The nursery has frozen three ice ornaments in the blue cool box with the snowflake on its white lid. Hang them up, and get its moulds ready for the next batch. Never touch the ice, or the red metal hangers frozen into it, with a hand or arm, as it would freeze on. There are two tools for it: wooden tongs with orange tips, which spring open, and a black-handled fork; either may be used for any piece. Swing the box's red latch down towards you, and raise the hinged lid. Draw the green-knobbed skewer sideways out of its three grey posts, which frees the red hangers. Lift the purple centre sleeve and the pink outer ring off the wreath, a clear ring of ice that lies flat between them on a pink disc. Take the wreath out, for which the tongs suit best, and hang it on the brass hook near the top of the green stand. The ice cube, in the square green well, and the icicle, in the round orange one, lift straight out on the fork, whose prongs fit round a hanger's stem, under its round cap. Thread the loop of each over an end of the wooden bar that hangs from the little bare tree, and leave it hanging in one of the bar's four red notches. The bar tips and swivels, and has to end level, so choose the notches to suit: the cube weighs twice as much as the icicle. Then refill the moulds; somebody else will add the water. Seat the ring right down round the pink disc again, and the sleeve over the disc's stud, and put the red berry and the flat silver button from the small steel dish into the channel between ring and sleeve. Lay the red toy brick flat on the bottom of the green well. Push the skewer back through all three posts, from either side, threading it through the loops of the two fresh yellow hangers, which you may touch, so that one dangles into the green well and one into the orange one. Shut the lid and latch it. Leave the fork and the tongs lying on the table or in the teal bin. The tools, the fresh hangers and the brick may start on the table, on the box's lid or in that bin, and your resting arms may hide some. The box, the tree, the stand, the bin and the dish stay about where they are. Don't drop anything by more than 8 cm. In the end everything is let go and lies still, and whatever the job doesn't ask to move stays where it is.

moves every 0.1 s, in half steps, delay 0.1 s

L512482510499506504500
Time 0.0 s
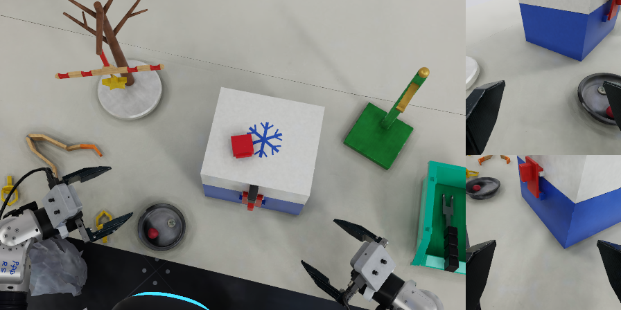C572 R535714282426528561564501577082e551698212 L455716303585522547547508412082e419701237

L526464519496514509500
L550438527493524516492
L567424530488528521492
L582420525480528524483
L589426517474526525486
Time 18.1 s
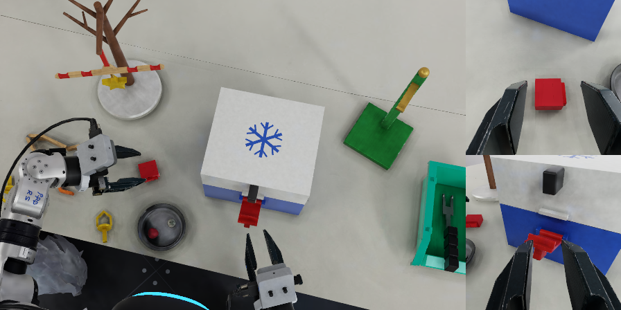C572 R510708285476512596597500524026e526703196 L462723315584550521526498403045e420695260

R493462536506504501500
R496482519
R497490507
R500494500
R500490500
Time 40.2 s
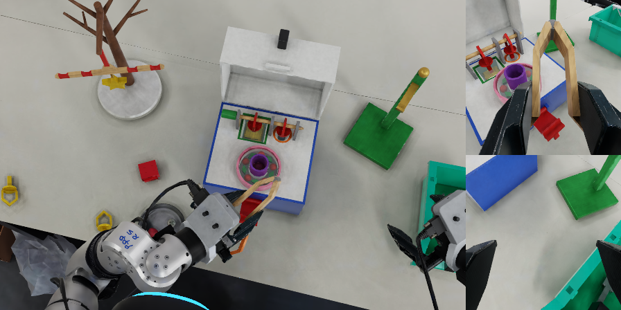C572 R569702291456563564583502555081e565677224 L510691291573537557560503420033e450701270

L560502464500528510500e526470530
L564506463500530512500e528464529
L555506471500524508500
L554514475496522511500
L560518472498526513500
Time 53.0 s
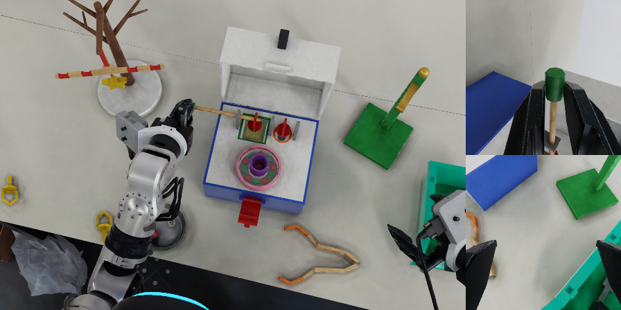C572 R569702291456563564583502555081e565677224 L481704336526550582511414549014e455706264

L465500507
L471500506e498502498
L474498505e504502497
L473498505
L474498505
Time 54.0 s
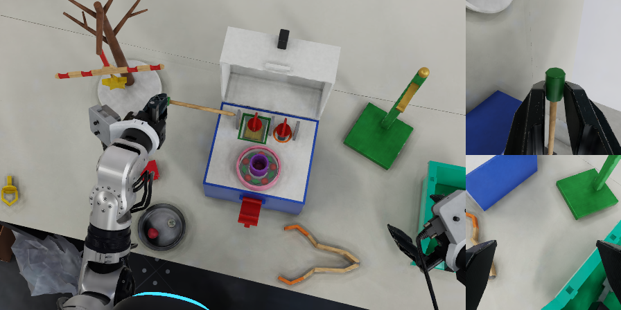C572 R569702291456563564583502555081e565677224 L474704338528550582510414549014e452706264

L488500502
L492500502
L494500501
L494500501
L496500501
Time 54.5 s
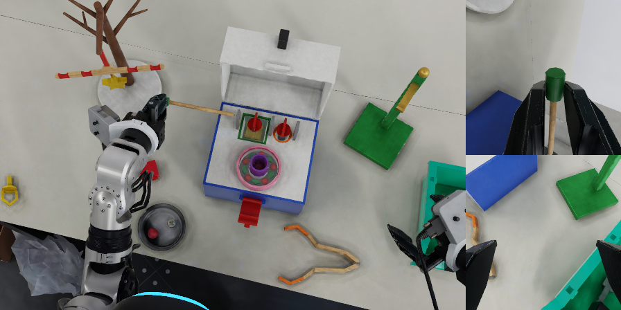C572 R569702291456563564583502555081e565677224 L473704338527550582510414549014e453706264

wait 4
L492488481
L487476462
L489464455513508506490
L496462458525514512490
L507462464532520516490
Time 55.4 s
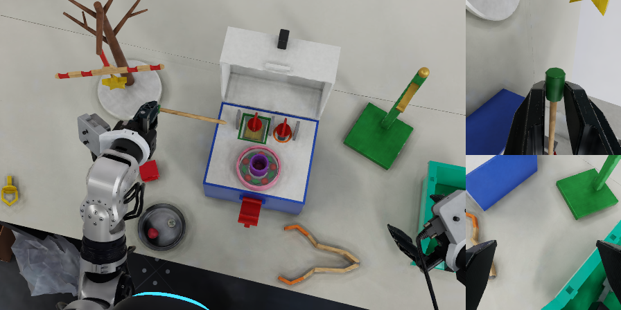C572 R569702291456563564583502555081e565677224 L469700333525548584514412546014e451708261

L514460467536522517490e486512472
L518462468536526517490e487510474
L516466468536526517490
L517468470534524518490
L520468468534524518490
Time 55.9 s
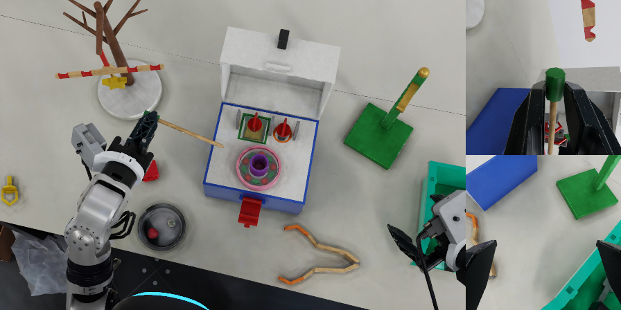C572 R569702291456563564583502555081e565677224 L471693326533530589533407518014e446710255

L526468466534526518490
L526472466532526518490
L528474468532528518490
L530476466532528520490
L530478466530528521490
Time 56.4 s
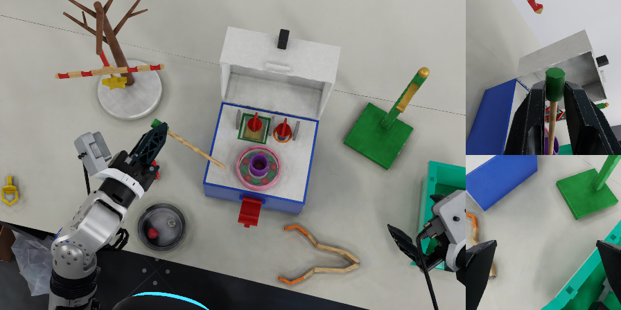C572 R569702291456563564583502555081e565677224 L476686319548512587548413486014e440710252

L528482466528526521490
L528484466528528519490
L530486464526528519490
L530488464527528521490
L530490464525528522490
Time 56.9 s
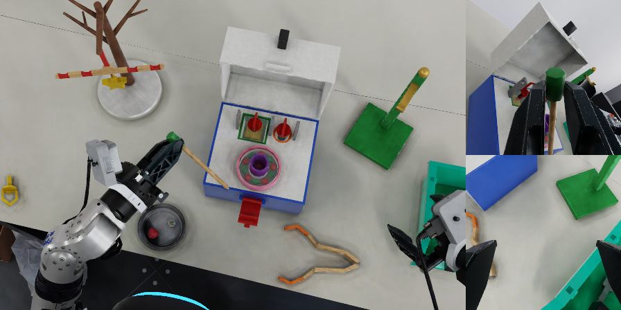C572 R569702291456563564583502555081e565677224 L482681312565502576554428456014e434708252

L530492464525528522490
L530492464523530522490
L530494464521530524490
L528496464519530525490
L527500462519530525490
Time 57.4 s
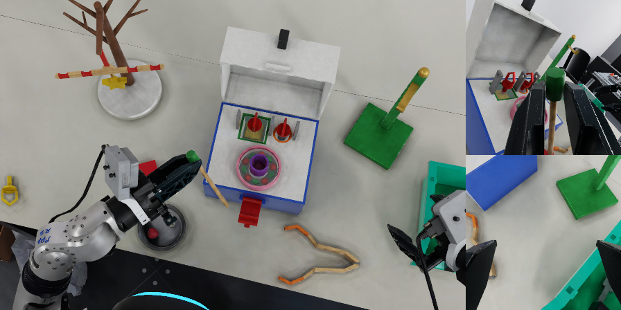C572 R569702291456563564583502555081e565677224 L490678303581503558552452429014e429703257

L525502463517530525490
L526504464515532526490
L524506465513532526490
L523510463509532527490
L521512463509530527490
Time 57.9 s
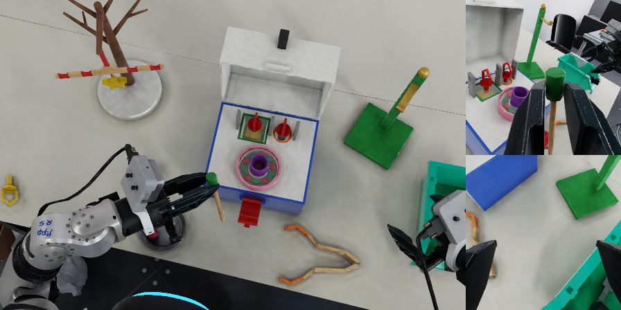C572 R569702291456563564583502555081e565677224 L496678295592515538540475412014e426696264

L519514464507530527490
L518518466506530529490
L516520468506528531490
L514522469504528532490
L512524469502528532490
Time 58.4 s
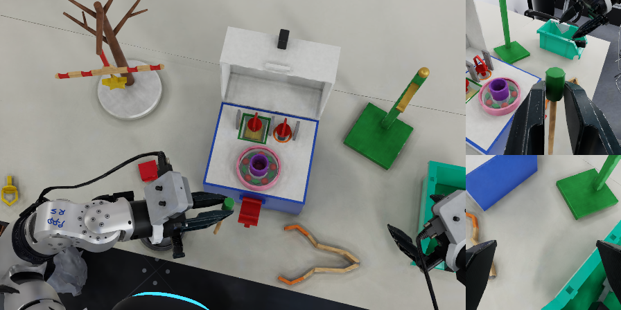C572 R569702291456563564583502555081e565677224 L501680286592534518521493403014e427687273

L512524469500528533490
L511526471501526535490
L509528474501526535490e516444528
L507530474499524535490e517444525
L508530478499522535490
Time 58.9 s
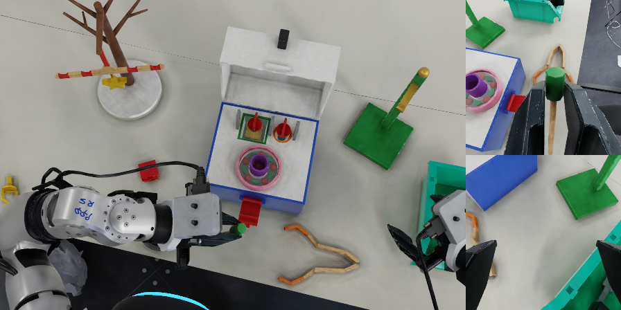C572 R569702291456563564583502555081e565677224 L504685280583556502501502400014e432677280

L510528480498520531490
L507528482497518529490
L504522489496514523490e520462510
L503516495498510519490e511460506
L506512501501504514490
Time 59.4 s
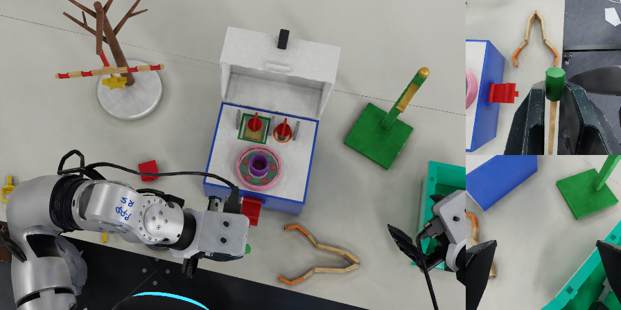C572 R569702291456563564583502555081e565677224 L505692275566574490484502401014e439668285

L509510496498506513490
L509508496498506511490
L508506498500506510490e517476503
L507500503e508478500
L509494504
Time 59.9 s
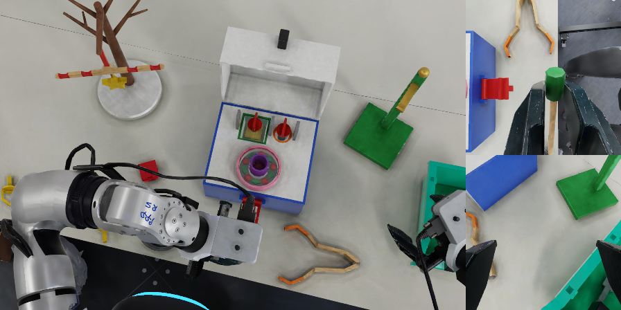C572 R569702291456563564583502555081e565677224 L505695273556582488477501403014e442663286

L509492504497496496490
L509490506497496496490
L509488504497496494490
L509488504497498494490
L509488502
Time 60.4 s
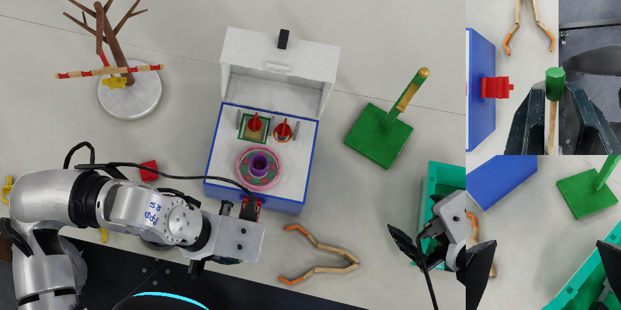C572 R569702291456563564583502555081e565677224 L505696274555583488477501403014e443662286

L504492501
L503496504
hold
hold
L503516495503506514490
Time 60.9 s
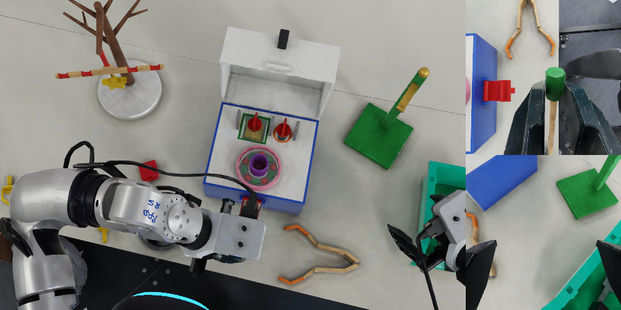C572 R569702291456563564583502555081e565677224 L506695274556582487478500403014e444661286

L504532491505514527490
L504550491510518541490
L500556500512518542490e565468498
L501562504513516544490e568466493
L504568509514514542490
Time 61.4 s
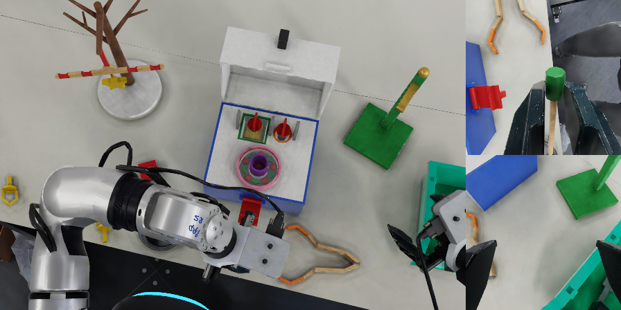C572 R569702291456563564583502555081e565677224 L508703272533594487464499407014e457659286

L510578510514514542490
L512580520520512539490
L508554523515506526490
L507550527516504521490
L511552524516506519490
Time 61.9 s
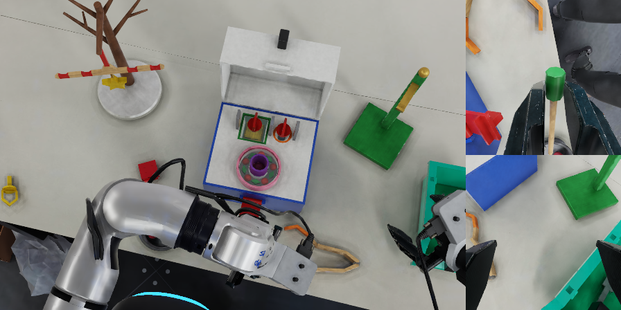C572 R569702291456563564583502555081e565677224 L511717272508599493456497410014e473659281

L514554520516508519490
L507546525515502513490
L502538522510500508490
L499534516507500507490
L498528513505502505490
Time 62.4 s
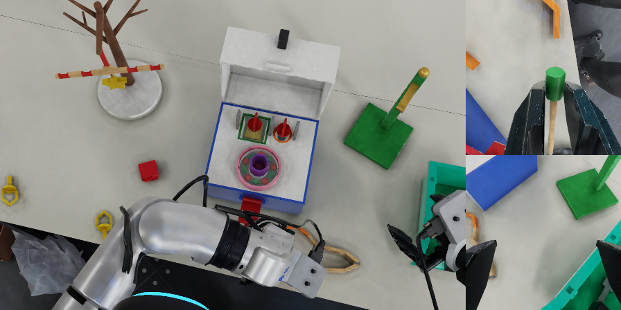C572 R569702291456563564583502555081e565677224 L514727273499600499451499413014e480662277

L496520511505502503490
L496518509
L495518505
L495518507
L496518509
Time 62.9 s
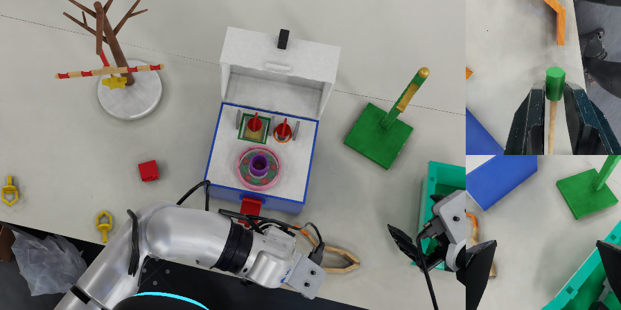C572 R569702291456563564583502555081e565677224 L514731274498600500451498413014e481665277

L497514507
L495508507
L495504507
L495504507503500504517
L495504507503500504517
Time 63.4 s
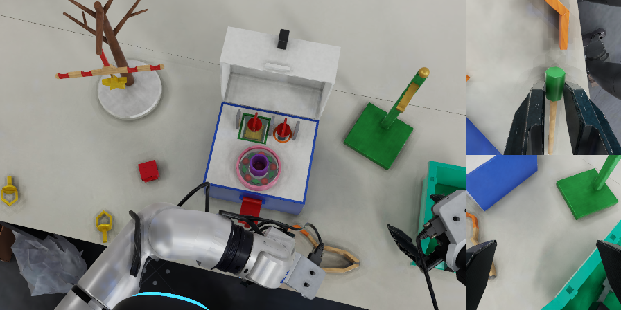C572 R569702291456563564583502555081e565677224 L515733274498600500451499413017e481666276

L495502507502500502512
L496500503
hold
hold
hold
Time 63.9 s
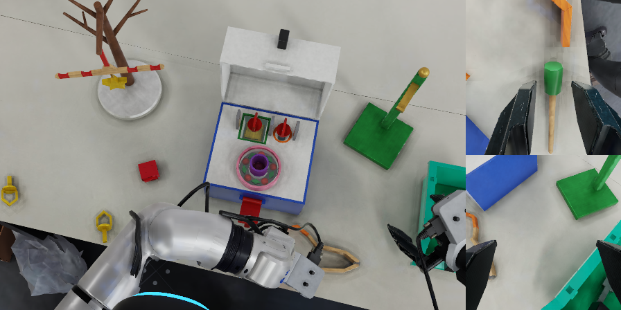C572 R569702291456563564583502555081e565677224 L514733274497600501450499413029e481666276

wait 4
L500478500
L500454500
L504432497497498496500
L504424491493498495500
L507418493486496482500
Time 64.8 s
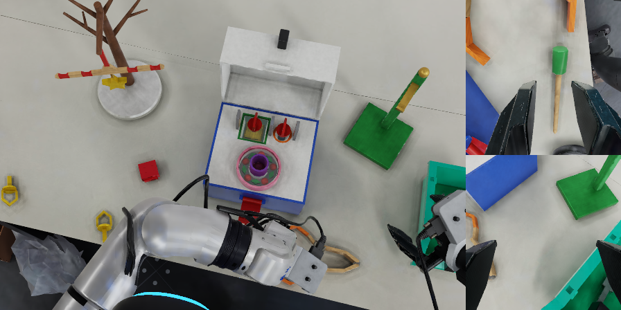C572 R569702291456563564583502555081e565677224 L514725276498600503451502413029e479660278

L511416496482494471500
L515418501479494463500
L519418502478496459500
L515424513478496459507
L512428522478496457507
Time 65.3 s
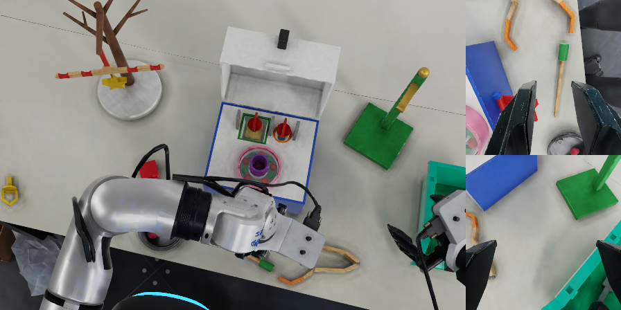C572 R569702291456563564583502555081e565677224 L515707280521598492458501409031e467652282

L507436535478494457508
L503440548479494457505
L498450562484492460508
L493456569488492461506
L496466556492494469500
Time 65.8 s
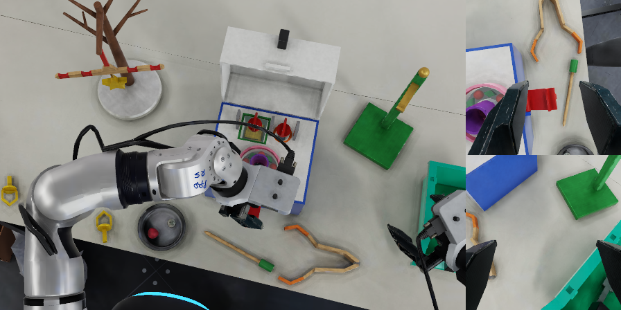C572 R569702291456563564583502555081e565677224 L513695292551583479467496406045e451653285

L493474558494492469505
L489480561496490468500
L487480560497490472500
L491488547499492474500
L493498538499494476500
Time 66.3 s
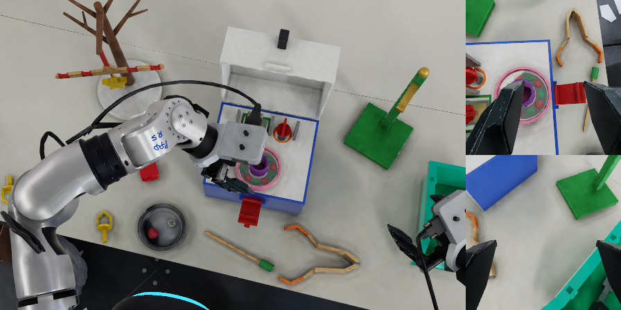C572 R569702291456563564583502555081e565677224 L510694303567572479474496403049e445658286

L494502530500494480500
L497498525501496482500
L498494519501498485500e494522499
L499496515502498487500
L500494512502500489500
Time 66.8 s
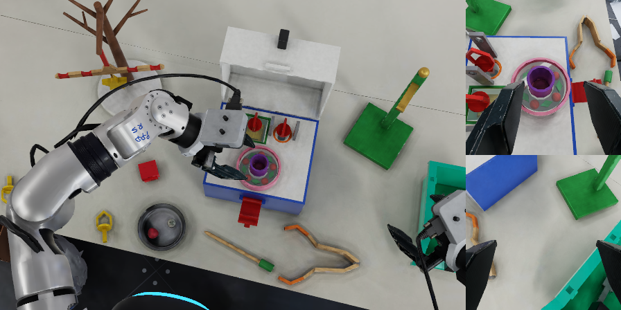C572 R569702291456563564583502555081e565677224 L507697309575563481479497402049e442664286

L502496510502500489500
L502498512502500489500
L503500507502500489500
L503494506502500491500
L506490501501502494500
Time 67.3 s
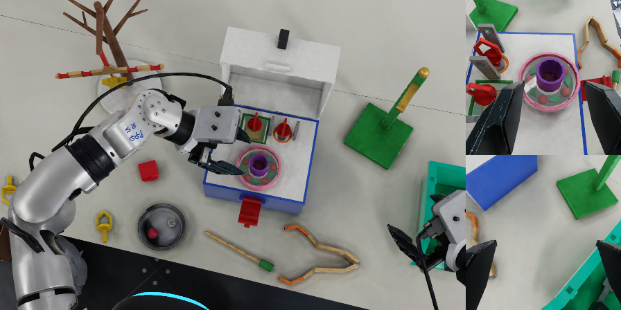C572 R569702291456563564583502555081e565677224 L506699311579559482480497402049e441667285

L506488501
L504490501
L506488499
L507488497
L506492499
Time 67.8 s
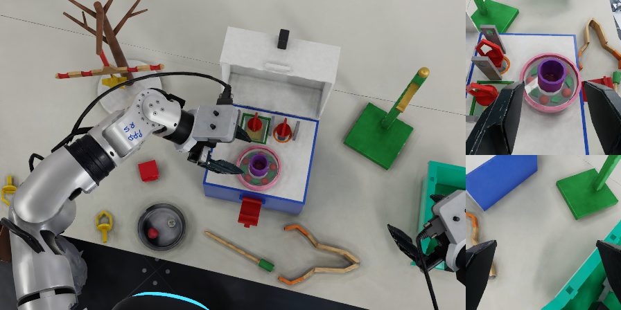C572 R569702291456563564583502555081e565677224 L507698312579558482480498402049e441667285

L504494499
L502496500
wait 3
L510514500
L520528498
L524536497
